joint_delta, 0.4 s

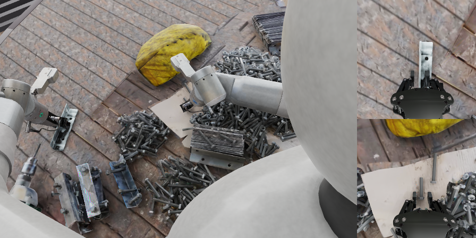R joints 47 14 -67 -74 99 43 -67, 521 -49 23, 45 -2 -89, 16 -98 11, 26. L joints -74 39 103 -44 -70 41 -27, 585 367 24, 31 -14 -94, -43 -90 -1, 24. Camera -12 181 811, 52 -18 -83, -33 -94 0

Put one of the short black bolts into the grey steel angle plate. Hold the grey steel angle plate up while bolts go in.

R499498500505500502503474 L500499503503504496492476
